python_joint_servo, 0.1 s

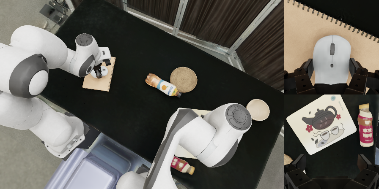R joints -1 -41 -4 -154 -1 113 42, 328 -275 294, -1 2 -100, -100 0 1, 85. L joints -2 2 13 -163 1 164 5, 348 323 44, -1 1 -100, -64 -77 0, 57. Camera 120 -135 1124, 23 16 -96, 58 -82 0
right.servo_j([-0.020, -0.708, -0.063, -2.694, -0.023, 1.980, 0.727])
right.gripper.move(0.085)
left.servo_j([-0.031, 0.032, 0.231, -2.850, 0.018, 2.867, 0.092])
left.gripper.move(0.057)

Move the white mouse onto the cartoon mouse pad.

right.servo_j([-0.109, -0.606, -0.222, -2.614, -0.122, 2.005, 0.536])
left.servo_j([-0.124, -0.091, 0.149, -2.879, 0.046, 2.788, -0.111])
left.gripper.move(0.017)
